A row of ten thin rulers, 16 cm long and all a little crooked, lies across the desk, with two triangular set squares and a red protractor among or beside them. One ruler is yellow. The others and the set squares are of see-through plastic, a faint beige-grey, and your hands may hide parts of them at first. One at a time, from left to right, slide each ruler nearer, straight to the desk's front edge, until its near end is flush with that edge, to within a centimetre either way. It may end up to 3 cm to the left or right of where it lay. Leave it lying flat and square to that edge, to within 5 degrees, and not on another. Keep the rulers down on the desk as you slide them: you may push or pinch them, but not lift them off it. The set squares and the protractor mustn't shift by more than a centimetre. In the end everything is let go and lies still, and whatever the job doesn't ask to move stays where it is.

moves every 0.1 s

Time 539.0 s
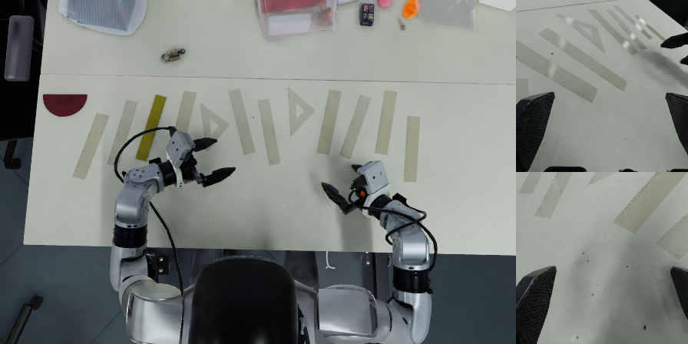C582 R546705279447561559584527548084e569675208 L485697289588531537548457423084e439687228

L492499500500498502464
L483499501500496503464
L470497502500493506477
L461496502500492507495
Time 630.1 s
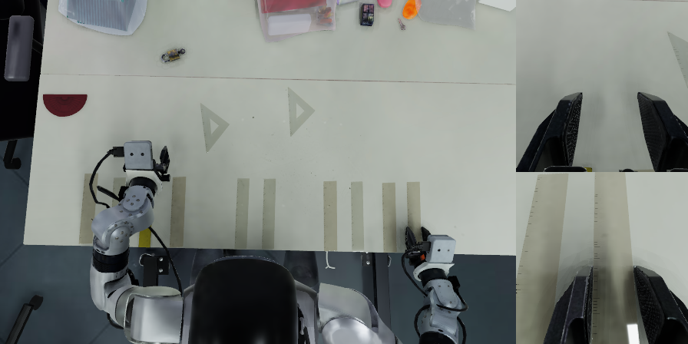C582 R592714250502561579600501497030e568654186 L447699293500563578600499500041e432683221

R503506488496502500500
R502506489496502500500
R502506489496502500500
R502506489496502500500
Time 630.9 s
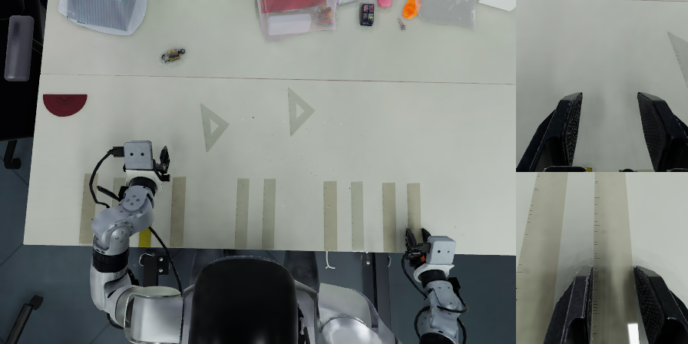C582 R592714249503561579600500497030e568654186 L447699293500563578600499500041e432683221

R502505492497501501500
R502505493497501501500
R502505493497502500500
R501504494497502500500
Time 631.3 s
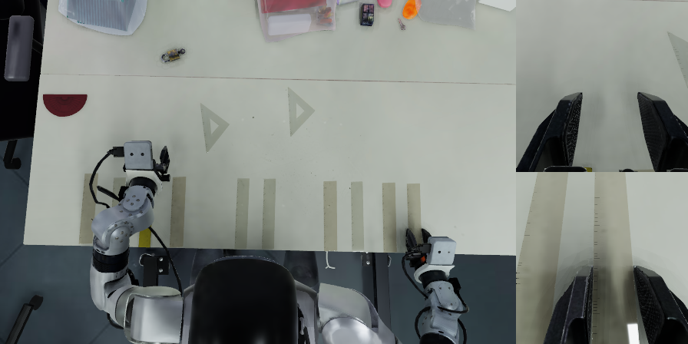C582 R592714249502561579600500497030e568654186 L447699293500563578600499500041e432683221

R501505494497502500500
R501505493497502501500
R501505493497501501500
R501505494497501501500
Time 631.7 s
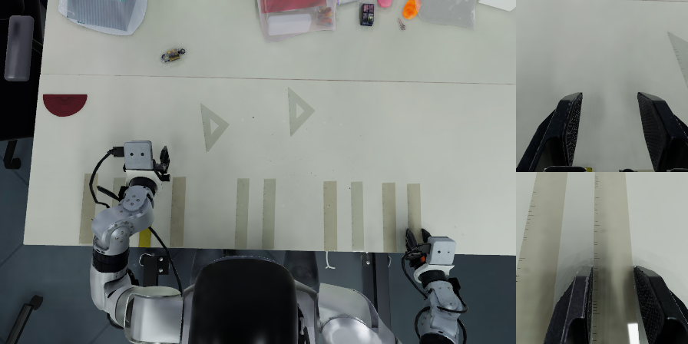C582 R592714249503561579600500496030e568654186 L447699293500563578600499500041e432683221

R502504494497501501516
R502503494497502501516
R503497497497502500510
R503490500497502500500
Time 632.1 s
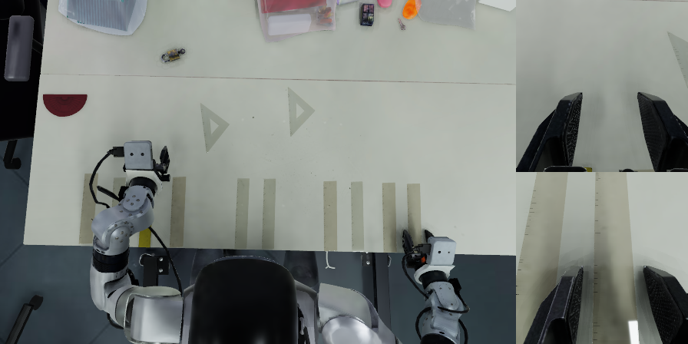C582 R593714247503564577600501496044e568653186 L447699293500563578600499500041e432683221

R504483509
R504477520
R506467538505499499500
R507462547506498499500
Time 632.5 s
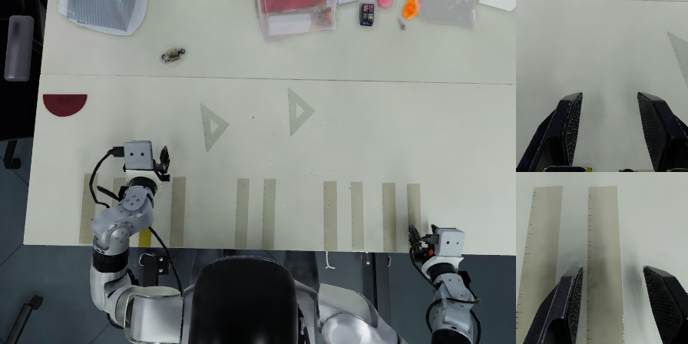C582 R594708253503567574600500496044e571648189 L447699293500563578600499500041e432683221

R507467549506498500500
R507474544505499500500
R507481536505499500500
R508485528504500500500
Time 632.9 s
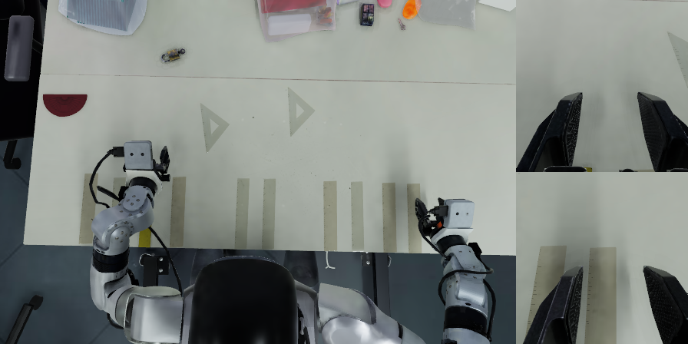C582 R595701266500565576600501500044e576646196 L447699293500563578600499500041e432683221

R506488519504500500500
R503492516503500500500
R502494516503500500500
R502494518503499500500
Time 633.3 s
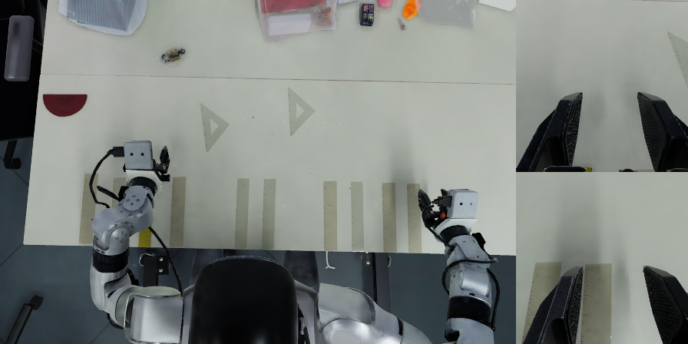C582 R596700270499565576600501500044e577647199 L447699293500563578600499500041e432683221

R503493516504500499500
R503494514503500499500
R502494514503499500500
R502493515504499500500
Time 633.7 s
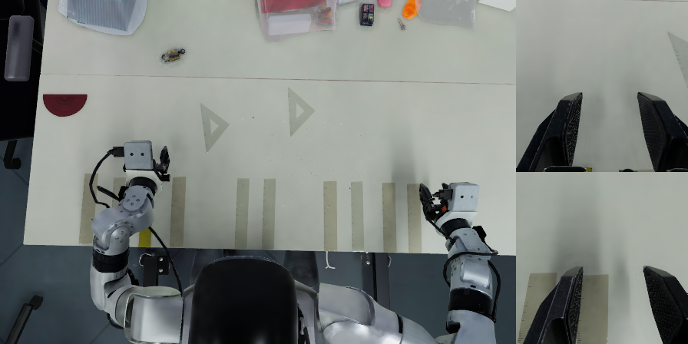C582 R597701273500565576600501500044e578647202 L447699293500563578600499500041e432683221

R502493514504499500500
R501493511503499500500
R500493508503499499500
R500492507503500500500
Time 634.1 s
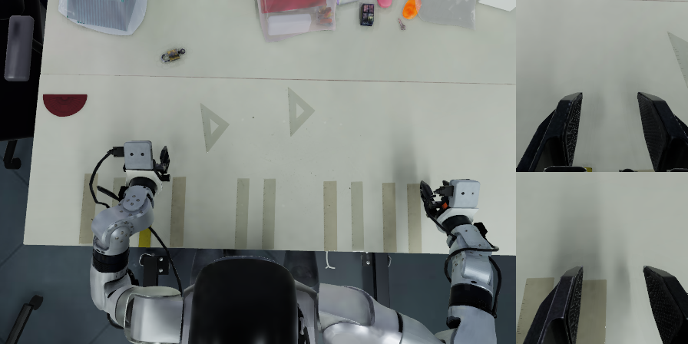C582 R598701275499565576600501500044e578648203 L447699293500563578600499500041e432683221

R500491508504500499500
R501491508504500499500
R500491508504499499500
R500492507504499500500
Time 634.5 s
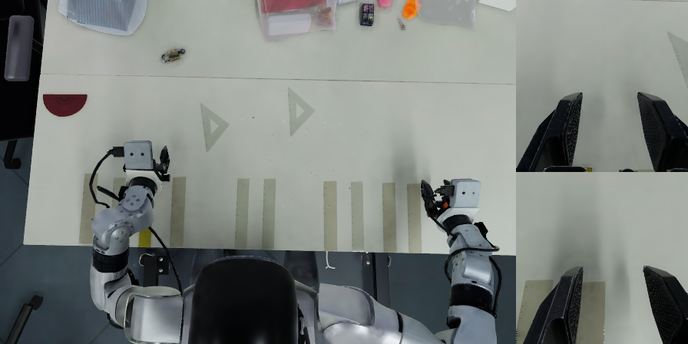C582 R598701275500564577600501500044e578648203 L447699293500563578600499500041e432683221

R500494505
R499496503
hold
hold
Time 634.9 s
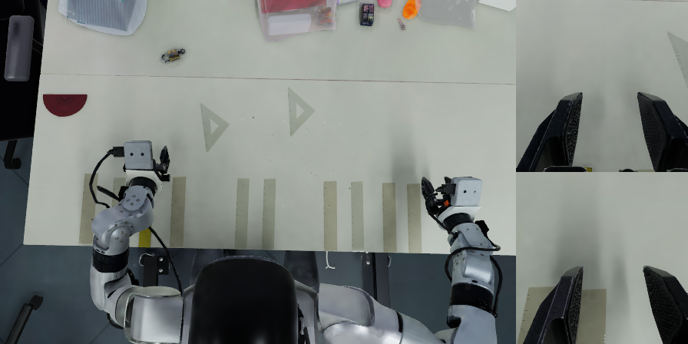C582 R598699276499562578600501500044e578648204 L447699293500563578600499500041e432683221

hold
hold
hold
hold
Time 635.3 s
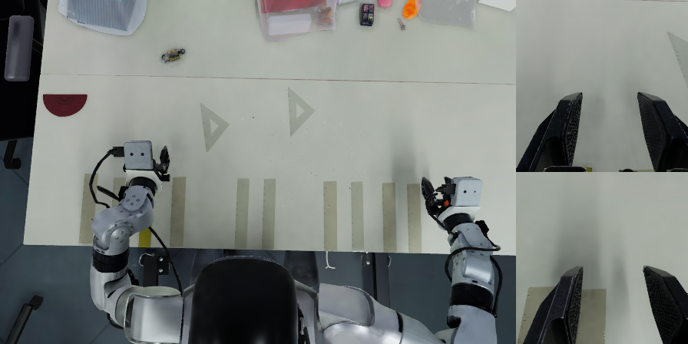C582 R598699276499562578600501500044e578648204 L447699293500563578600499500041e432683221

hold
hold
hold
hold
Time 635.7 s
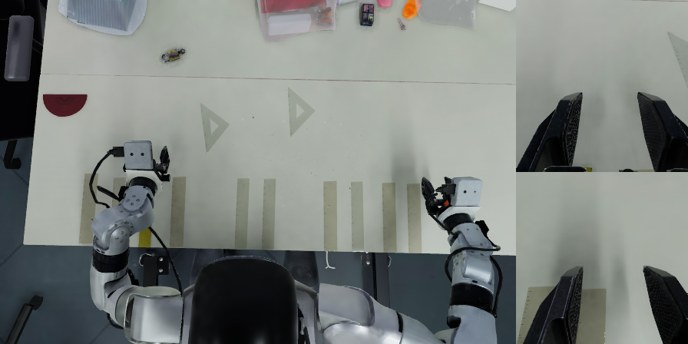C582 R598699276499562578600501500044e578648204 L447699293500563578600499500041e432683221

hold
hold
hold
hold
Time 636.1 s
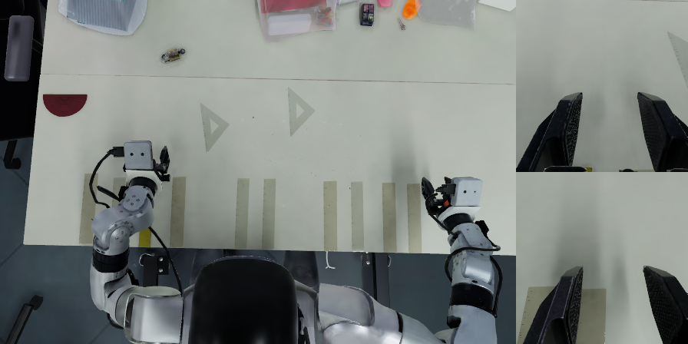C582 R598699276499562578600501500044e578648204 L447699293500563578600499500041e432683221

done
